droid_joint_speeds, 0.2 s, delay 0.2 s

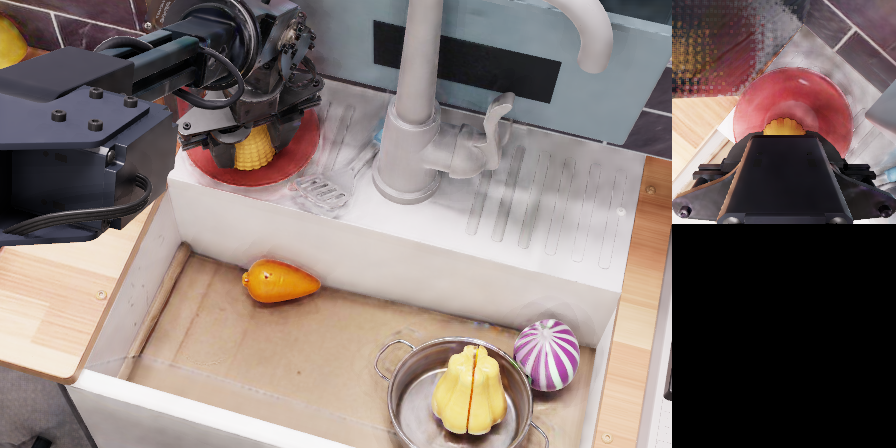R joints -1 33 5 16 44 -52, 399 23 28, 17 17 -97, 66 -75 -2, 31. Camera 2 -163 615, 51 16 -85, 30 -96 0

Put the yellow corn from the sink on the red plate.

[-0.01, 0.02, -0.05, -0.02, 0.04, 0.02, 0.20]
